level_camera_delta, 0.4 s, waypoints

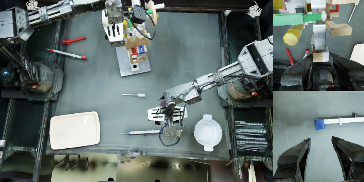R 115 902 113, 4 96 -28, -100 3 -5, 40. L -98 708 410, -4 100 -1, 19 0 -98, 29. Camera 972, -1 96 27, 100 1 0

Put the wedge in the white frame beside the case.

R500500500500500500501 L500510500501501500471
